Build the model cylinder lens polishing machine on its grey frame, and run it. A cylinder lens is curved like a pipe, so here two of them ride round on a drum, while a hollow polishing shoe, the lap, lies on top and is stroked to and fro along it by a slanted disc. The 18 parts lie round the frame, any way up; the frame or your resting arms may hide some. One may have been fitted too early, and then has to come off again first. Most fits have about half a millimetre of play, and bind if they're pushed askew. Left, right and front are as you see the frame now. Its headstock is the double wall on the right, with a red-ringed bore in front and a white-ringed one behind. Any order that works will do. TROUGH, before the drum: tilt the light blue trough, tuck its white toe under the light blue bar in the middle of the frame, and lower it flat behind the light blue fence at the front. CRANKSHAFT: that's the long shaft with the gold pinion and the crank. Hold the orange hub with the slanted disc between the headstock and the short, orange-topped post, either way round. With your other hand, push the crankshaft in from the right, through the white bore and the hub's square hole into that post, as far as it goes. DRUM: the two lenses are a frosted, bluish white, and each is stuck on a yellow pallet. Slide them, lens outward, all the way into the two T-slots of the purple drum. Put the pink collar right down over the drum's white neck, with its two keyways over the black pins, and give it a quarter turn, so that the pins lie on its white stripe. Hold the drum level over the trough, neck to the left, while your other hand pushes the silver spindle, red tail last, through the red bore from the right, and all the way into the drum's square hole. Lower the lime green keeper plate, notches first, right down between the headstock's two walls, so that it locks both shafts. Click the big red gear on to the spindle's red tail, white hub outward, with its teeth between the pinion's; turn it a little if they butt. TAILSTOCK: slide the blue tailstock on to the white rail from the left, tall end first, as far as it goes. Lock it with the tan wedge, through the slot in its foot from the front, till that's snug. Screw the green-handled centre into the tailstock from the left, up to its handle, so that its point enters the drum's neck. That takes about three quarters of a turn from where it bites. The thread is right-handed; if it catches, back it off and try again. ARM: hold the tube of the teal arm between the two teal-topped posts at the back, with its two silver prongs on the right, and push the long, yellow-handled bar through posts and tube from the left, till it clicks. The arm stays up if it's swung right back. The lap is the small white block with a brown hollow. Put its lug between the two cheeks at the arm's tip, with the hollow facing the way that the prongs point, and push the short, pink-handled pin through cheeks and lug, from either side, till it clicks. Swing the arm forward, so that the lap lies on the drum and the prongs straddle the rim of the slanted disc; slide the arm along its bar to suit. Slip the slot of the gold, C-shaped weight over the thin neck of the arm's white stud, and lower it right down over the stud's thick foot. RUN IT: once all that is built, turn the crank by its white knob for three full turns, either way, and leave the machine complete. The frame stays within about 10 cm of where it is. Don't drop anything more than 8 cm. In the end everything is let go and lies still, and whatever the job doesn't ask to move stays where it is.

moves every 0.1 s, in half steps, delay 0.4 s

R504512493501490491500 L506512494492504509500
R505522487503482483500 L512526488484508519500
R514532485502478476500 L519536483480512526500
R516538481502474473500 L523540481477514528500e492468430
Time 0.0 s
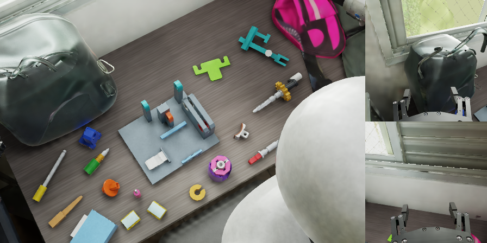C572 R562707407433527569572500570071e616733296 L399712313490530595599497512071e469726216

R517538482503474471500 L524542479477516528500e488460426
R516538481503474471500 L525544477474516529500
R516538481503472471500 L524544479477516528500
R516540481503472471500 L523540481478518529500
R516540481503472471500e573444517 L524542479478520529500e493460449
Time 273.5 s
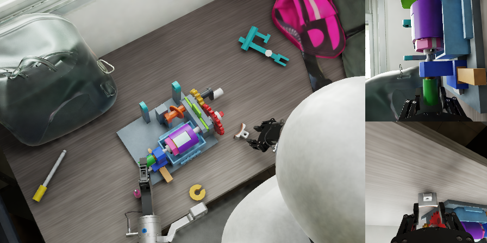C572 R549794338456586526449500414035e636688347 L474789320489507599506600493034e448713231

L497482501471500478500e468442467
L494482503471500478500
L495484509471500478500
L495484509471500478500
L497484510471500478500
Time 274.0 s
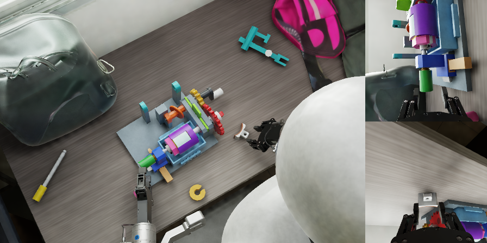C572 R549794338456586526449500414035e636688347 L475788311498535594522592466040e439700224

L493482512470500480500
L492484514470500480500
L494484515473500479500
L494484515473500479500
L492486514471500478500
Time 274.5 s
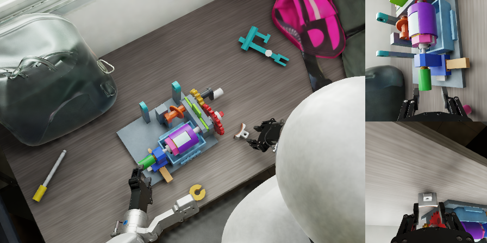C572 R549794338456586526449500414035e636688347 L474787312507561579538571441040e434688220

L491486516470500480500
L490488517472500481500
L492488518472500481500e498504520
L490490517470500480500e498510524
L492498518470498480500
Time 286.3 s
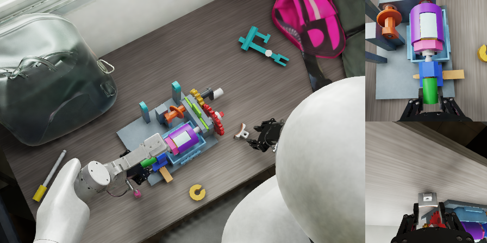C572 R549794338456586526449500414035e636688347 L476791319537583542555517418024e435693227

L503500499530500520490
L503500499530502520490
L503500499531502518490
L503500499529500517490
L504500498528500519490
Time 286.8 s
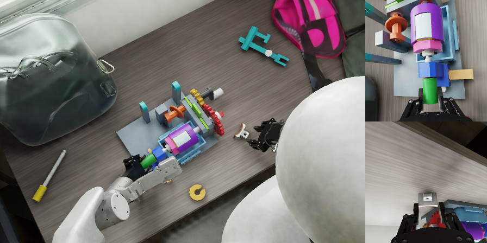C572 R549794338456586526449500414035e636688347 L475790320522574564549549427024e437693220

L504500500530500520490e520530486
L504502500530500520490e523536488
L504502500531498518490
L504500500530500520490
L504500500530500520490
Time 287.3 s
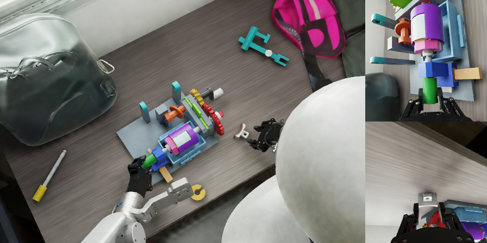C572 R549794338456586526449500414035e636688347 L475790320511556582536575444024e440697217

L504500500530500520490
L504500500530500520490
L504500500530500520490
L504500500532500521490
L503500502532502521490
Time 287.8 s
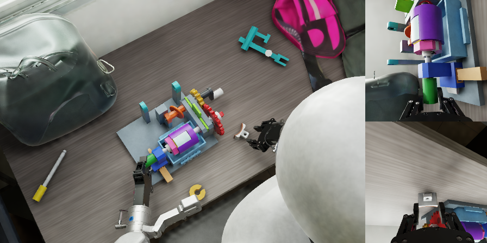C572 R549794338456586526449500414035e636688347 L475789320502533594521592468024e446706216

L503500502519502511490
hold
hold
hold
hold
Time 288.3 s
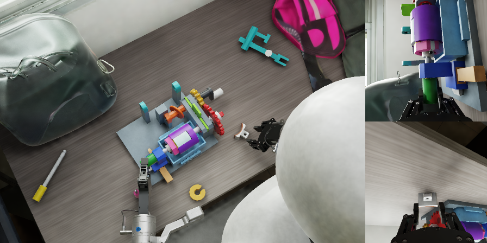C572 R549794338456586526449500414035e636688347 L475789320499509600505599491024e452715219

L503500499500500500514
L501500498498500499511
L501500498498500499510
hold
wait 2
L499496469486494492506
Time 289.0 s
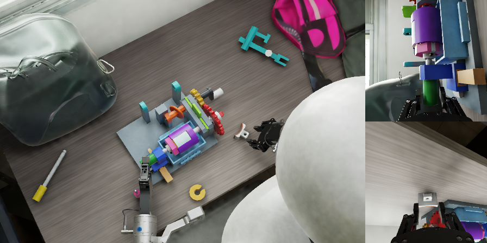C572 R549794338456586526449500414035e636688347 L476789320499509600506599492034e452715219

L502490445476490486506
L503490451481492489505
L503492479480498486500
L502494497473500482500
L497486505472500481500
L499484506473500479500
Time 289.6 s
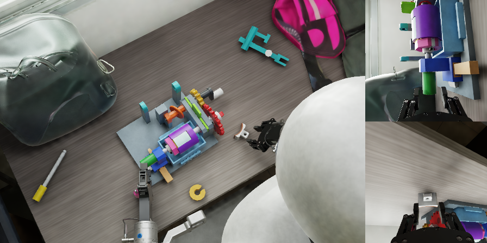C572 R549794338456586526449500414035e636688347 L476788313495520598513597481039e449709214

L496484507474500480500
L495486509473500482500
L497486510473500482500
L496484511474500480500
L496494519476500481500
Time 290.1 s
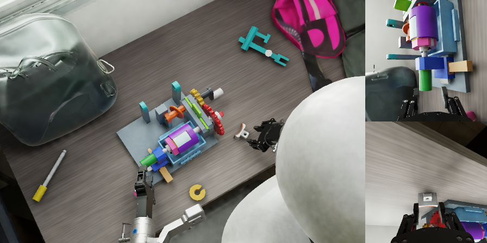C572 R549794338456586526449500414035e636688347 L476787312501546589529585456040e443699211

L497500526480500486500
L498502527484502488500
L501500519492502493500
L498502515e506512501
L501508510
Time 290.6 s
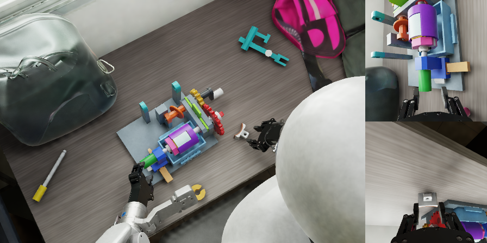C572 R549794338456586526449500414035e636688347 L475787314510565575542566438040e439693212

L501510510
L503508511
L503508511
L501506510
L499504506
